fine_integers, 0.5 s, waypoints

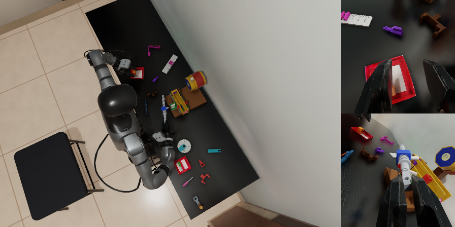R 182 -58 122, 36 93 -4, 76 -27 59, 10. L 151 301 85, 61 -52 -60, -69 -72 -8, 36. Camera 87 -322 1257, 12 25 -96, 90 -44 0
18224,-5804,12181,-12251,-15993,-18629,1045,15134,30062,8539,23902,-10114,12346,3638

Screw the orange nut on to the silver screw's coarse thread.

18553,-5905,12558,-12261,-15874,-19013,0,13825,33175,7295,25366,-8479,11618,3661
